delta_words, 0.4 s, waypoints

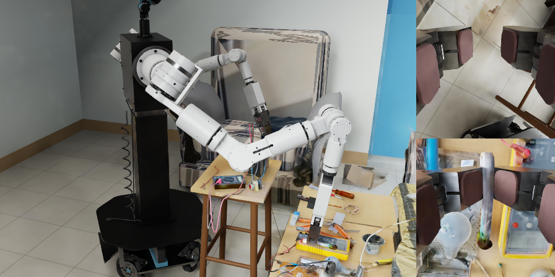R 363 886 1363, -11 99 10, 35 -5 93, 15. L 319 815 2321, 31 90 -30, 20 -38 -91, 40. Base. Camera 956, 0 34 94, 100 0 0

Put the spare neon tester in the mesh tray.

R left 3 down 15 near 1 tipaway 0 open 1 L right 0 close 1 B500500500
